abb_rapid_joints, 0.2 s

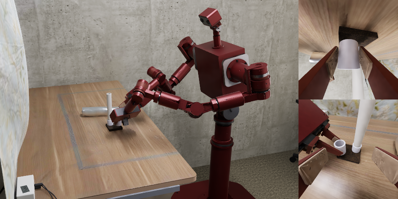R joints 155 -105 -119 -80 -4 74 20, 628 -5 97, 85 25 -47, 29 -96 0, 74. L joints 3 103 -57 -32 -63 73 -132, 678 45 49, 16 -70 -70, 97 23 0, 33. Base. Camera 1101 1741 809, -31 -89 -34, -94 33 0
T_ROB_R: MoveAbsJ [154.7,-105.2,-118.9,-80.4,-4.1,74.0,19.6], vmax, fine, tool0;
T_ROB_R: g_MoveTo 73.9;
T_ROB_L: MoveAbsJ [2.7,103.3,-57.2,-32.3,-62.9,73.0,-131.8], vmax, fine, tool0;
T_ROB_L: g_MoveTo 33.3;
Set_base [0.0,0.0,0.0];

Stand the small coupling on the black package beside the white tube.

T_ROB_R: g_MoveTo 74.0;
T_ROB_L: MoveAbsJ [2.3,103.8,-57.2,-30.7,-63.1,72.3,-131.0], vmax, fine, tool0;
T_ROB_L: g_MoveTo 0.0;
